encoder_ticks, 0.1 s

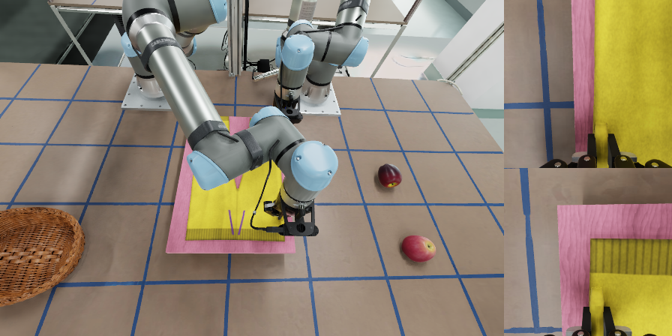R joints 121 -41 54 -104 -90 32, 625 151 101, -1 0 -100, -1 -100 0, 12. L joints -104 -80 -136 -54 90 -13, 301 163 106, 0 0 -100, -2 -100 0, 12. Camera 812 22 706, -50 6 -87, 2 100 6
3421,1583,2667,864,1025,2408,12,868,1140,496,1433,3074,1902,12

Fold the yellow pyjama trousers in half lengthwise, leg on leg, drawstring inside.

3411,1539,2643,927,1025,2398,0,837,1186,573,1310,3074,1871,0
